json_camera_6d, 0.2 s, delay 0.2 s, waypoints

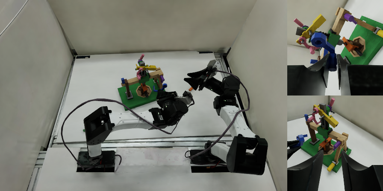R 221 -93 825, -82 -51 25, 57 -71 42, 33. L 92 -18 862, 3 -75 66, 52 57 63, 14. Camera 964, -3 -53 -85
{"right": {"position": [0.221, -0.093, 0.825], "rotation": [0.038, -0.486, -0.873, 0.567, -0.709, 0.419], "gripper": 0.033}, "left": {"position": [0.092, -0.018, 0.862], "rotation": [0.854, -0.319, -0.410, 0.519, 0.574, 0.633], "gripper": 0.014}}

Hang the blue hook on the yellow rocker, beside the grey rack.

{"right": {"position": [0.229, -0.140, 0.858], "rotation": [0.158, -0.391, -0.907, 0.632, -0.665, 0.397], "gripper": 0.033}, "left": {"position": [0.087, -0.039, 0.873], "rotation": [0.575, -0.527, -0.626, 0.815, 0.296, 0.499], "gripper": 0.000}}
